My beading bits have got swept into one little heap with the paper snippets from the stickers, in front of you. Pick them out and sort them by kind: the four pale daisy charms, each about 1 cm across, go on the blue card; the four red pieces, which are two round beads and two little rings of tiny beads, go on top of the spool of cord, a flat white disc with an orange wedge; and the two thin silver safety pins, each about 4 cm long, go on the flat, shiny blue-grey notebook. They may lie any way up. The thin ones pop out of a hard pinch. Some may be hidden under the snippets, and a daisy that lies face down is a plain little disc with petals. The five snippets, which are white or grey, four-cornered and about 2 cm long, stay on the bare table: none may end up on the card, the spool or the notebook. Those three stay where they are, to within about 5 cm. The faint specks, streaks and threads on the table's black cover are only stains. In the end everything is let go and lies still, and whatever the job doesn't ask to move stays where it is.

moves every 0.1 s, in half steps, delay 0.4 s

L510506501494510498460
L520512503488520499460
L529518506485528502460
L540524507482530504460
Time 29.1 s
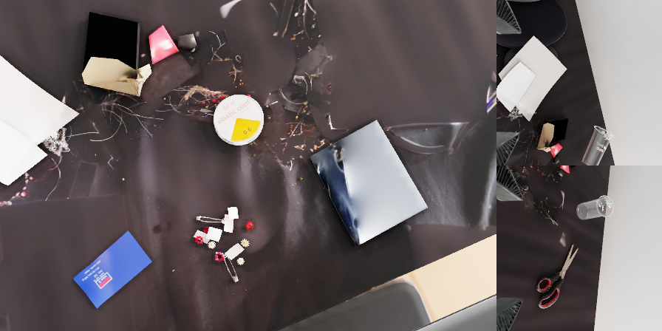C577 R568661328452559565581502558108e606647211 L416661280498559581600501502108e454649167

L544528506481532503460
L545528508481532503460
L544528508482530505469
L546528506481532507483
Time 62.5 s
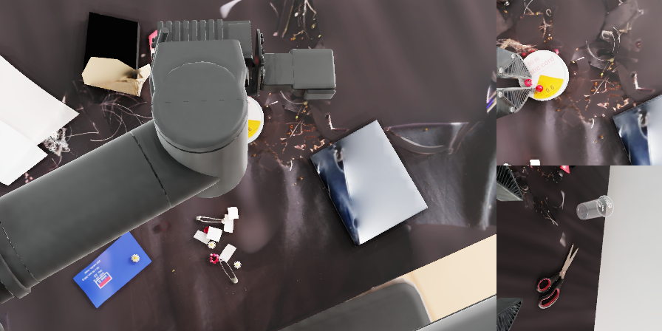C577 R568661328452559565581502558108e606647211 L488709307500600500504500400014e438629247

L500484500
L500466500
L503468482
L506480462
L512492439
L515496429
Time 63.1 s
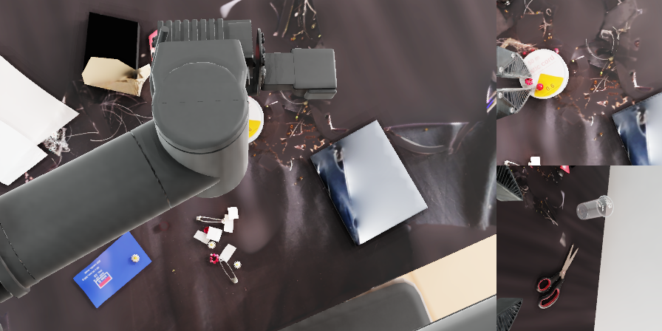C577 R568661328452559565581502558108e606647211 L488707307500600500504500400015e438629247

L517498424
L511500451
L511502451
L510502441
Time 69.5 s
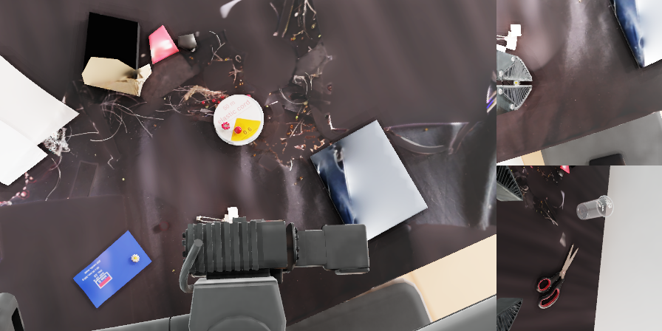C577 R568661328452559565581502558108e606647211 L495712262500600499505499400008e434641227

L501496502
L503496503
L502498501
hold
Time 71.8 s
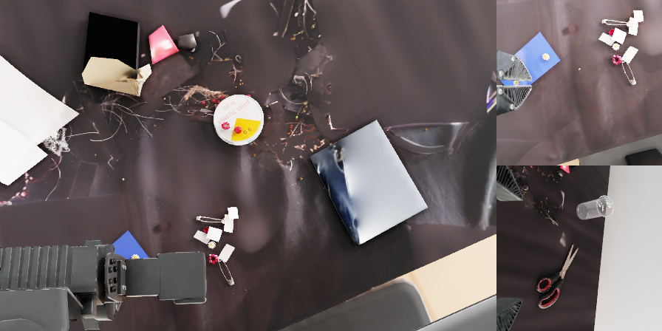C577 R568661328452559565581502558108e606647211 L455707255500600500504500400008e405621199

L501516498
L501514498
L499512498
L499512498
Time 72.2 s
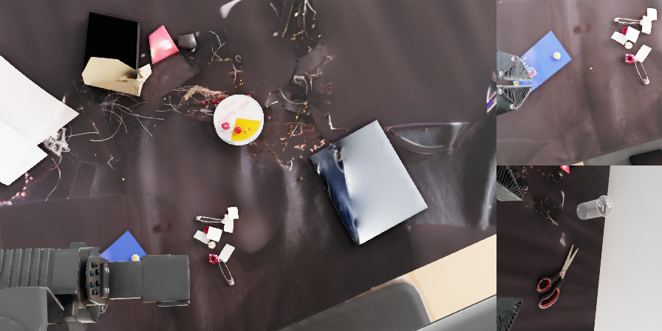C577 R568661328452559565581502558108e606647211 L453708255500600500504500400008e404620197

L500512500
L500512500
L501508498
L501504498
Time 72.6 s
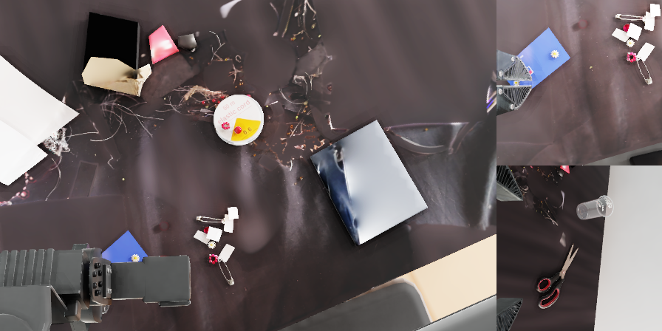C577 R568661328452559565581502558108e606647211 L452711255500600500504500400008e404621197

hold
hold
hold
hold
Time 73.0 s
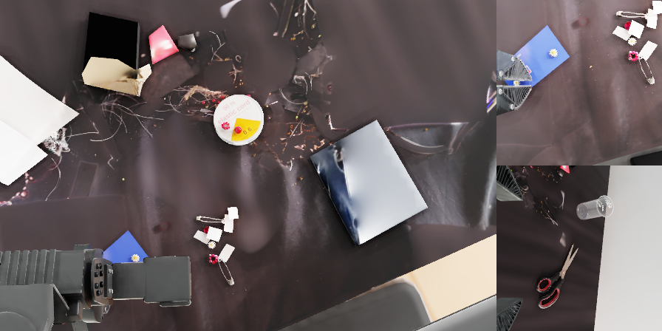C577 R568661328452559565581502558108e606647211 L453712255500600500504500400008e405621197

hold
L500500500500500500506
L500500500500500500506
hold
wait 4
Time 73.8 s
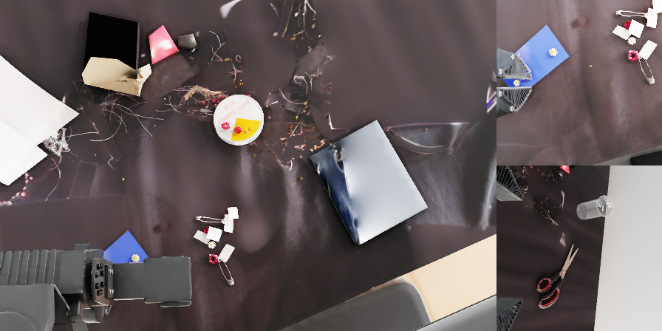C577 R568661328452559565581502558108e606647211 L453712255500600500504500400012e405621197

L500484500
L500466500
L511464513502504501500
L522470527502510499500
L539474538501514498500
L547476548502514501500
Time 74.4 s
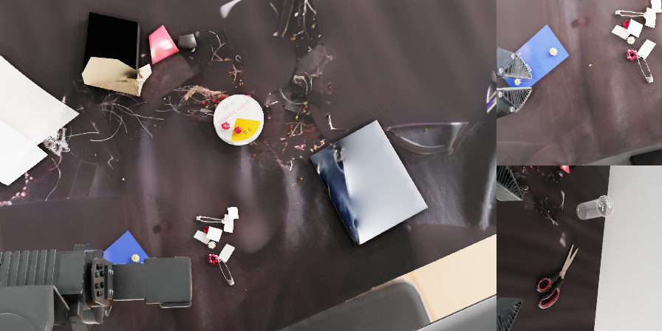C577 R568661328452559565581502558108e606647211 L453709254500600499504499400013e405621198

L542484543502512501500
L540492542500512500500
L545496548500514500500
L538496542502512501500
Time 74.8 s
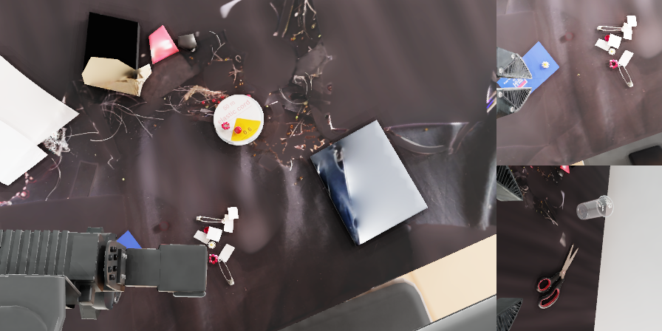C577 R568661328452559565581502558108e606647211 L460704261500600500496500400013e406623204

L532502536502510501500
L529508531500510500500
L528508528500508500500
L521506522500506500500
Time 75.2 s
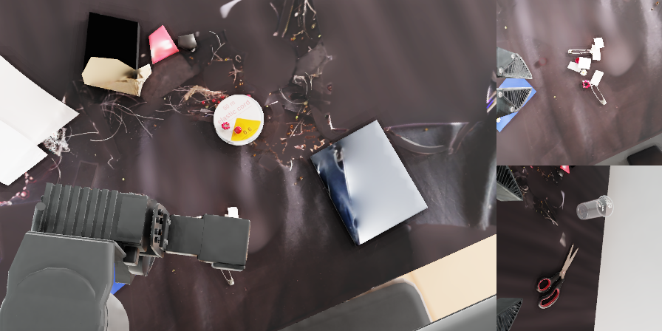C577 R568661328452559565581502558108e606647211 L468703269500600500487500401013e411627214

L516504517
L508502510500502500500
L508504508500504500500e502492521
L508506508e502490521
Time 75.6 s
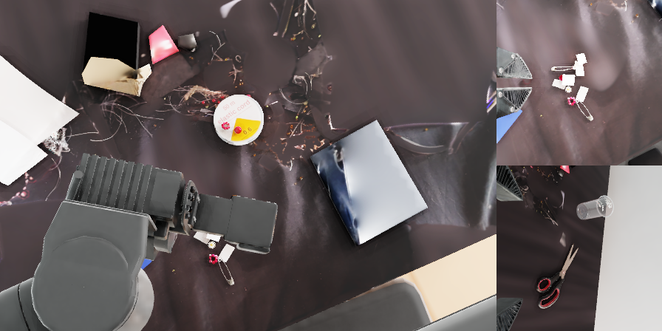C577 R568661328452559565581502558108e606647211 L474705275500600501481501402013e415629220

L506504510499504502500
L506506508
L506506508500504500500
L506506508
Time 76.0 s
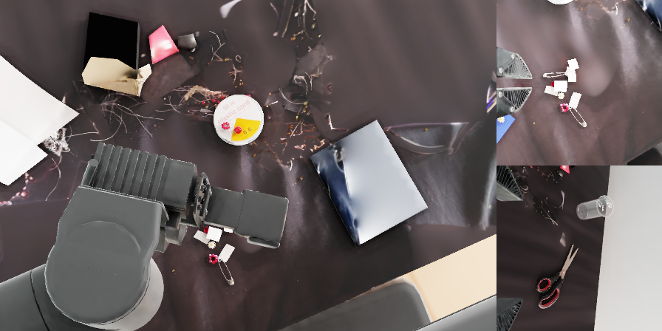C577 R568661328452559565581502558108e606647211 L476706277501600501478501402013e416629223

L502502507
L501500504
hold
hold
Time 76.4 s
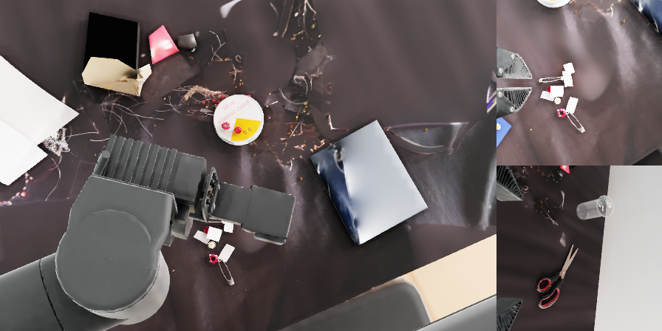C577 R568661328452559565581502558108e606647211 L478707278500600500476500403013e417629225

hold
L502508501
L502518499
L501524496
L501522496
L501514496
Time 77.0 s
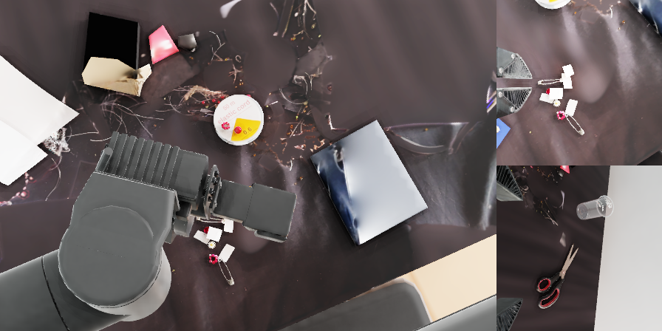C577 R568661328452559565581502558108e606647211 L478707279500600501476501403013e417629225

L501510496
L501508498
L501508498
L501506496
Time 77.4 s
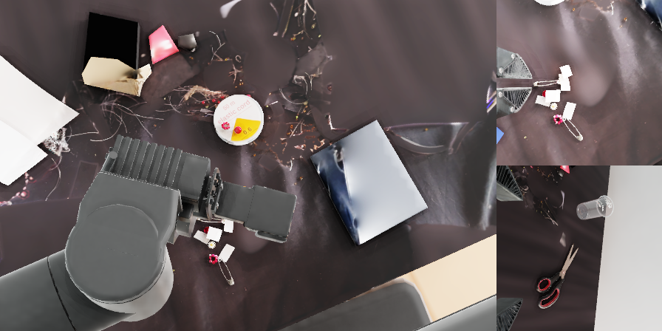C577 R568661328452559565581502558108e606647211 L478711279500600501476501403013e418630225

L505504495
L510502494
L512502493
L512504493
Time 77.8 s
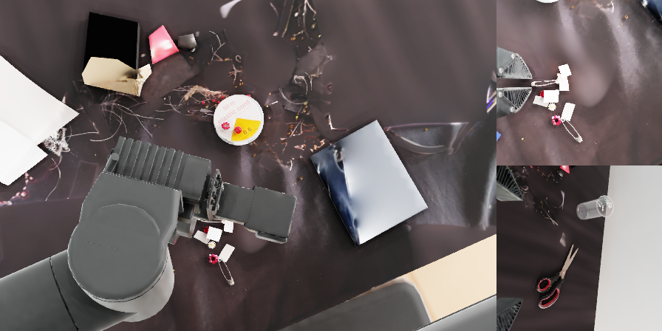C577 R568661328452559565581502558108e606647211 L478713279500600501476501403013e419631225

L508504492
L502504492
L500504494
L500504494
